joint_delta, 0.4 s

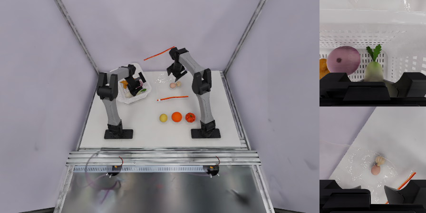R joints 25 128 124 -75 5 74, 414 -85 129, 22 1 -98, -74 -65 -17, 74. L joints -12 110 77 -51 12 53, 342 234 38, 6 -22 -97, -91 -41 3, 51. Camera -339 -6 955, 51 2 -86, 0 -100 -2

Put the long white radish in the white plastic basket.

R495579577428508539499 L504489492509504514475
